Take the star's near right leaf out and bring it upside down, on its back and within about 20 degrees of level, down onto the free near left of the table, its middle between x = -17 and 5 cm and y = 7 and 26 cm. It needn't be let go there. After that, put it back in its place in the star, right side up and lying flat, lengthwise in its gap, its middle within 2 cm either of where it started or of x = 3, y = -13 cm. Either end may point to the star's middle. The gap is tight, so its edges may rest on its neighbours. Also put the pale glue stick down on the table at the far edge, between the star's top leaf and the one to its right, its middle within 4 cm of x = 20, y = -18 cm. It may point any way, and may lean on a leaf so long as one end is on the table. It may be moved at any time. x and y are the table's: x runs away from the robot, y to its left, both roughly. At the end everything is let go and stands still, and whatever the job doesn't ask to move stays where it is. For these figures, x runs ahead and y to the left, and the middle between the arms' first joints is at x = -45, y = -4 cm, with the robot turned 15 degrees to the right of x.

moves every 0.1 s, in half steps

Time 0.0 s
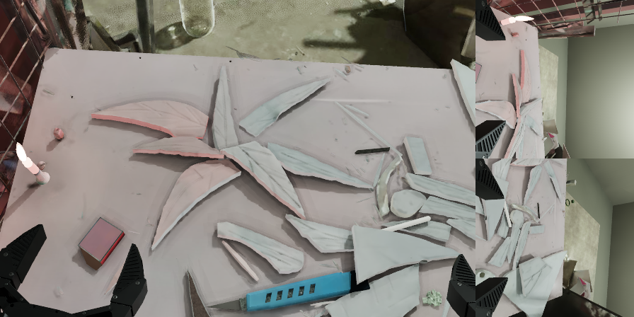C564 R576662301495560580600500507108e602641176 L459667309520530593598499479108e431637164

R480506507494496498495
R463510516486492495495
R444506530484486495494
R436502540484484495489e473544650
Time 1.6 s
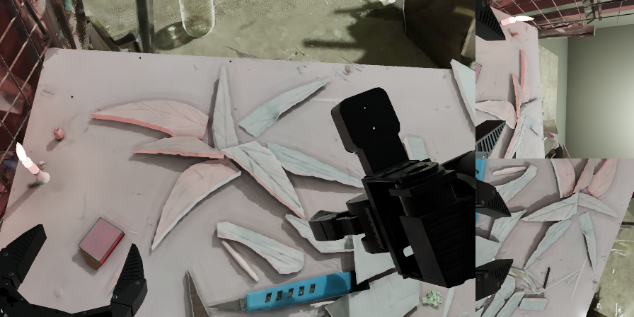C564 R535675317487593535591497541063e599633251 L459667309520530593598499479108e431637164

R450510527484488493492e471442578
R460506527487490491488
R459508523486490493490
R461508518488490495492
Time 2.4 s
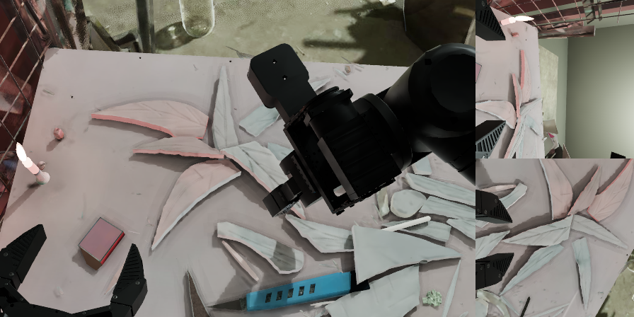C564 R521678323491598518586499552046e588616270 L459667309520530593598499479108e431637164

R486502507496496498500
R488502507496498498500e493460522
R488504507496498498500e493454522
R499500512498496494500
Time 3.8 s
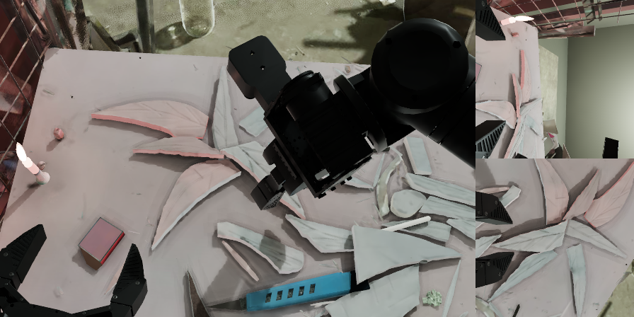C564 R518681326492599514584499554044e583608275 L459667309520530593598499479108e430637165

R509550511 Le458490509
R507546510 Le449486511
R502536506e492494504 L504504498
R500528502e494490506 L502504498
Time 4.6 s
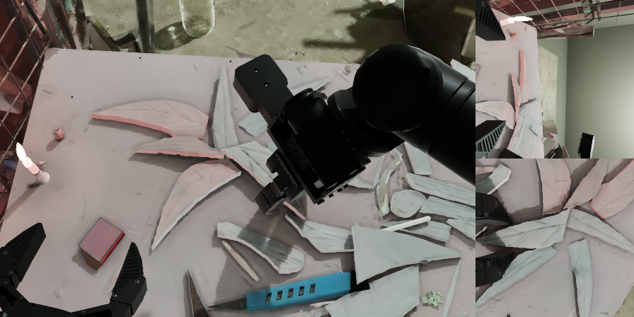C564 R519693329491599514584500554042e582609275 L459666309520530593598499479108e421634167

R498502498498500500488 L502504498
R498502498500498500488
R498502496500498500488
R498504494498500500488
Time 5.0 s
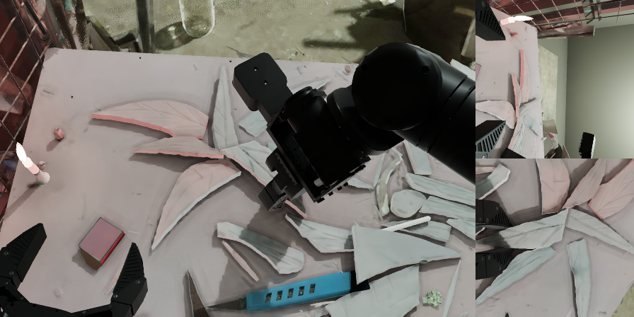C564 R519692329492599514584499555030e581609275 L459666309520530593598499479108e421634167

R500504496498500500488
R498504494498500500488
R498504494498500500488
R498504494498500500494
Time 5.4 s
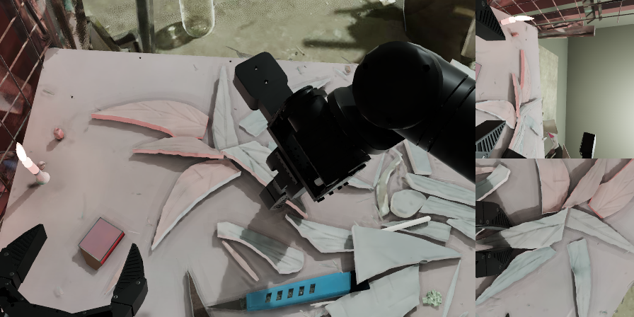C564 R519692329491599514584500554027e581609275 L459667309520530593598499479108e421634167

R498504496500500500494
R500482494500500500494
R500458492498498500504
R496440496497504508500
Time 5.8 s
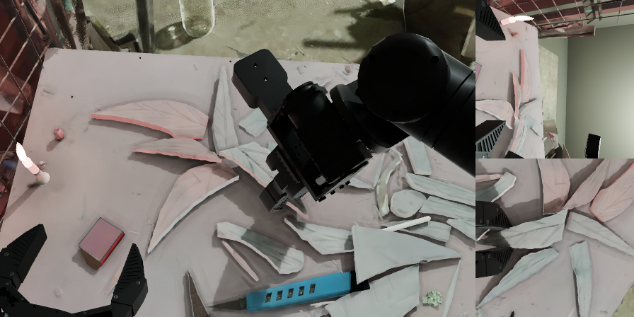C564 R518687327490599512584501554027e583608275 L459667309520530593598499479108e421634167

R490432499495508516500
R486450495492512525500 L506496504495500488500e488500507
R482464495490516531500 L514492507490502475500e489504513
R481474491486518533500e541508485 L517482511492504468494
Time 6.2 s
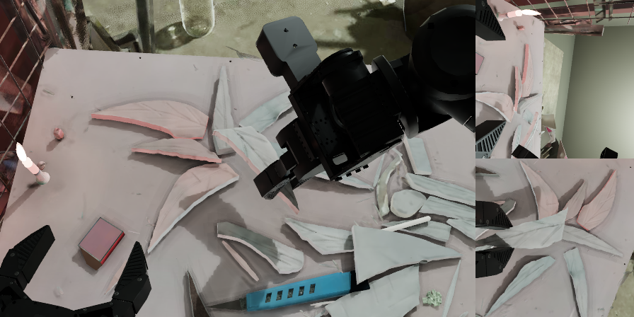C564 R514677326473596507587521545027e589607274 L462667309525532591597485479108e420635168

R481478491486518533500e539512484 L517480515492502468494
R484478493488516531500 L515482515490502469494
R481480489486516531500 L519478515492502466491
R481478489486516533500 L515478515492502466490
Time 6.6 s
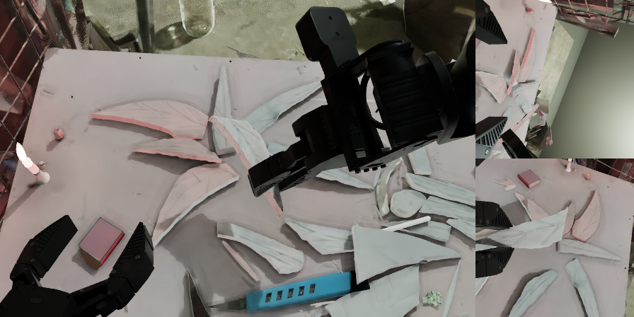C564 R510672324451587503583545532027e596610270 L466664311535532588589460479099e421638171

R481478489486516533500 L517482513490502467492e491512523
R483478489486518533500 L513484515490502469491e485510523
R481478489486518533500 L515486515490502469494
R481480489486516531500 L515486515490502467492
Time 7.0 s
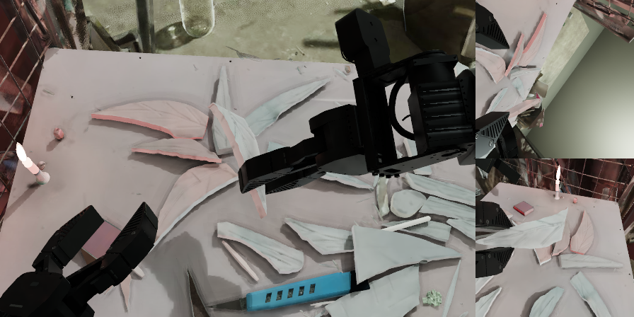C564 R506667322432573502572567517027e602616264 L470661313544529585576437482089e421641175

R481480489486516531500 L515484513490502467494
R481480489486516533500 L515484513490500469492
R483480489486516533500 L515486515490500467494e493510522
R481480489486516531500e511544457 L517486515490502467492e488508525
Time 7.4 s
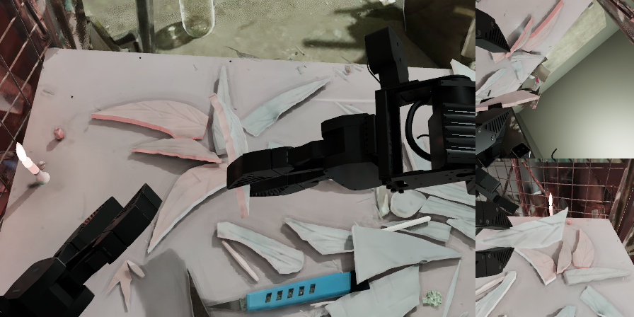C564 R502662320418558504558582504027e606621258 L473658315551524583560421487082e421643178

R481480487486516531500e507546455 L519490513488504469495
R479478487486518535500 L521486513488504467493
R481480487486518533500 L519486513490502467495
R483482487484516531500 L519486513490502467492
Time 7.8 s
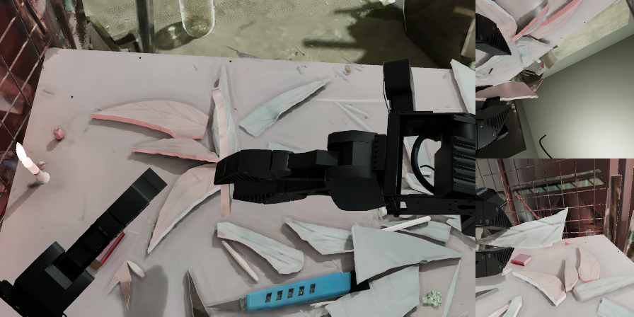C564 R497656318407535511534593488027e607630248 L477656318559518579536407494074e422646183

R481480487486514531500 L521486511490502467494
R490490493491510519500 L512490507495500480500e493502512
R490492493493508516500 L510492507495502482494e487500513
R488484495493510520500 L512490505493504478495
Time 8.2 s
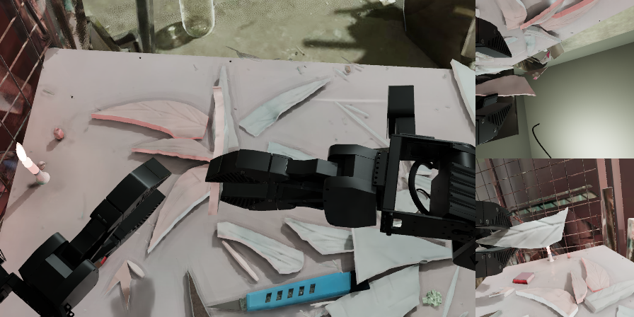C564 R494653317404521517517597480027e607634242 L480654319562512578519402500068e422647185

R487490491491508519500 L512492507495502480500
R492494493493506512500 L510494505497500488500
R492492497495506512500 L508492503497500488500
R490488495495506514500 L508490505495502484500e493500508
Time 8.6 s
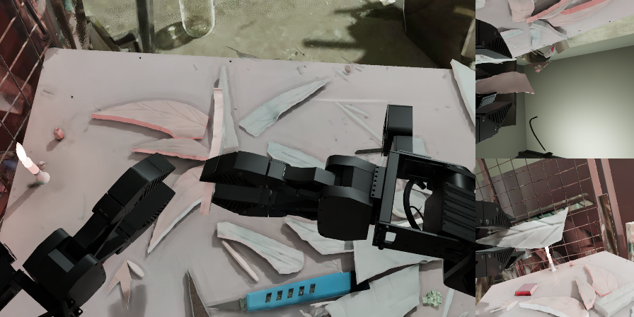C564 R493651316403512521506597476027e607637238 L482653320564508577509400503065e423648186

R490490493493506514500 L508492505495502484500e491500513
R490490495493506514500 L510492505497502486500
R494494496497504508500 L506492504499500490500
R498498498 L502494504
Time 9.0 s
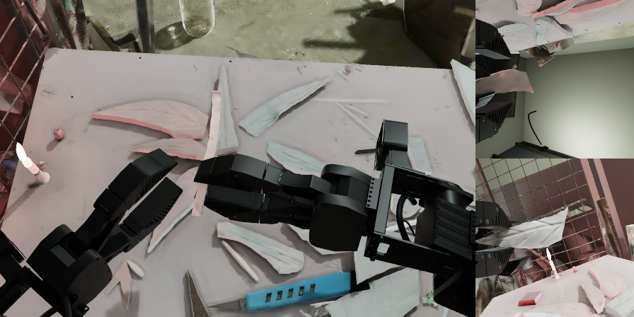C564 R491650315403505524498596472027e606640235 L483653321565505576501400506065e422649188

L500494502
L500494502
L500494502
L500494502
L500494502
L500496502
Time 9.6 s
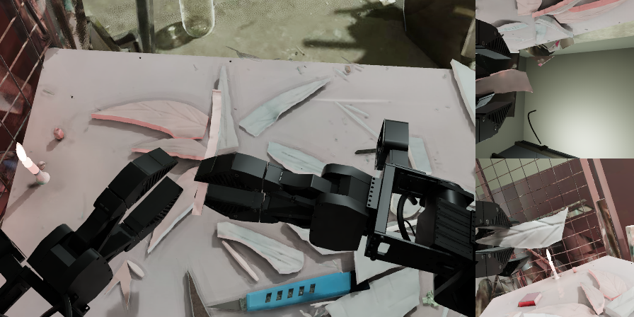C564 R491649316403505524498596472027e606640235 L483652321564504576501400505065e423649188

hold
hold
hold
L513500513
L524502529
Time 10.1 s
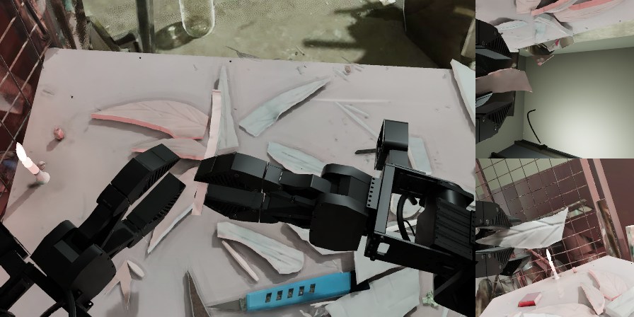C564 R491649316403505524498596472027e606640235 L485652323564504576500400505065e423650190

L532502536504500500500
L535504540
L530502532e500512540
L522500527e492506535
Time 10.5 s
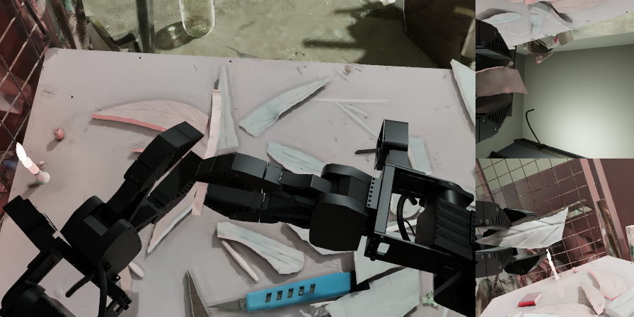C564 R491649316403505524498596472027e606640235 L490653330564502577500400503065e426653197

L519502521
L519502519
L511502511500500500494
L504500504500500500494
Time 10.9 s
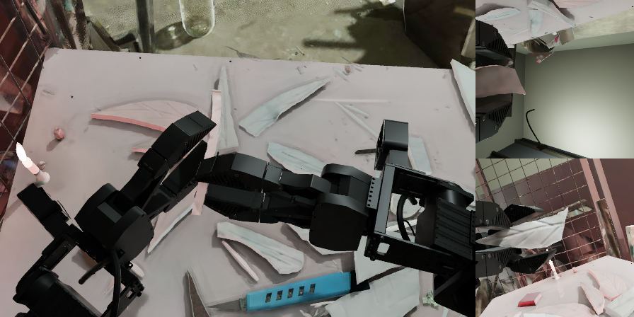C564 R491649316403505524498596472027e606640235 L493653333564502577500400503063e427654201

L500502500500500502488
L500500500500500502488
L500500500500500500488
L500500500500500500488
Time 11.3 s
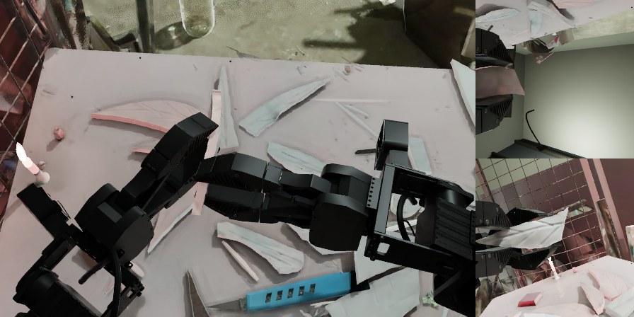C564 R491650316403505524498596472027e606640235 L493653333564502577500400503049e427654201

L500500500500502500488
L500500500500502500488
L500500500500500502488
L500500500500500502488
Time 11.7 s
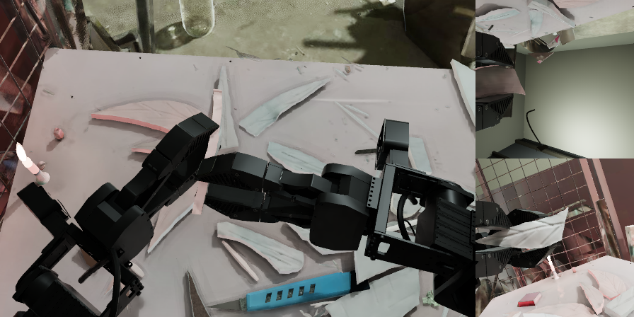C564 R491650316403505524498596472027e606640235 L493653333565502576500400503044e427654201

L500500500500500500494
L500500500500500500494
R498500498500500500516 L500500500500500500494
R498500498500500500516 L500500500500500500504
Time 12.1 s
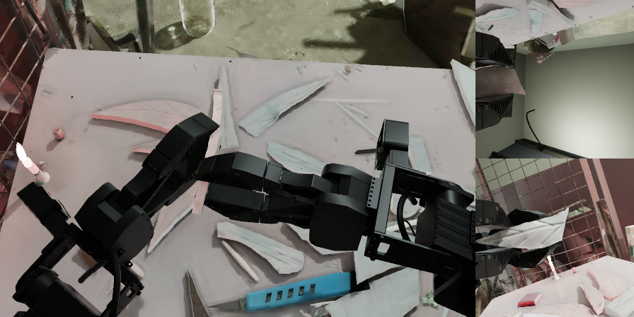C564 R491649316403505524498596472034e606640235 L493653333565502576500400503044e427654201

R500500498500500500512
R500502502500500500505
R500502502
hold
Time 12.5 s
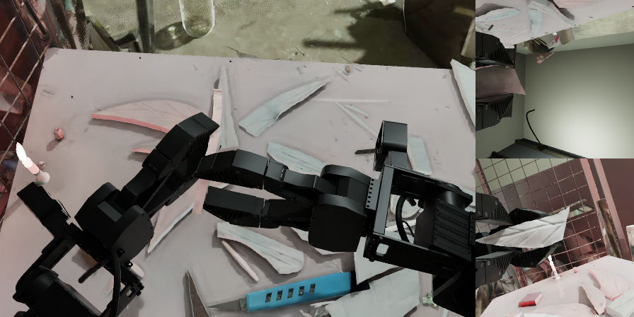C564 R491650315403505524498596472042e606640235 L493653333565502576500400503044e427654201

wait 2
R522498497
R542498491
R560500490 L485508491497496514500
R563500486 L469514482494492526500e472484474
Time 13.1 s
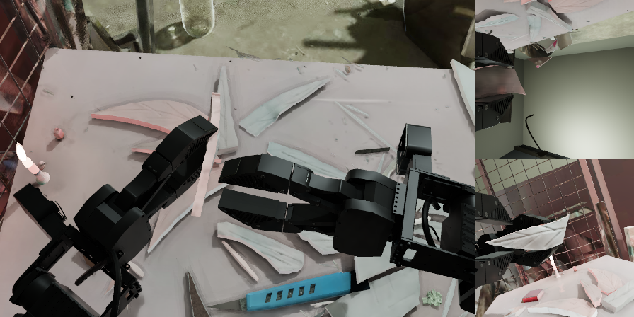C564 R497649314403504523498596472042e610638233 L493654333564506577504400505044e426654200

R553500489 L458510477492488531500e468478466
R540500492 L458512475490488533500
R520500495 L458510473490490535500
R508502500 L456510473490490535500
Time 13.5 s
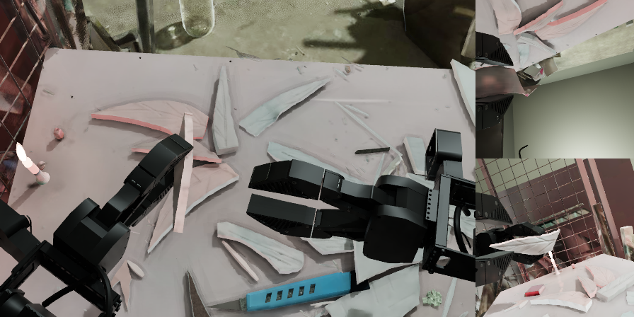C564 R505649312403505524498596472042e615635230 L484657328553526581527405513044e421650194

L456510475490488533500
L458510475490488533500
L458510475490490533500
L458510475490490535500
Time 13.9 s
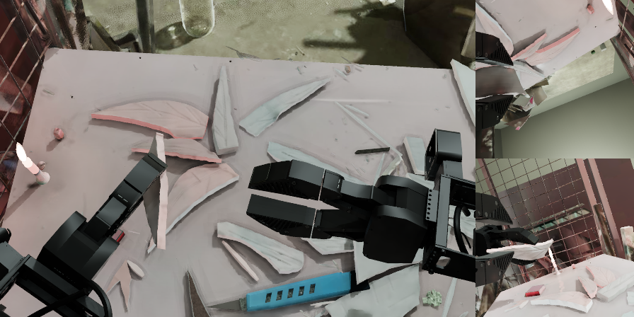C564 R505649312403505524498596472042e615635230 L475661323538544581548416524044e418647190

L456510475490488535500
L460508472490488533500
L464510472490490533500
L464510474490492533500
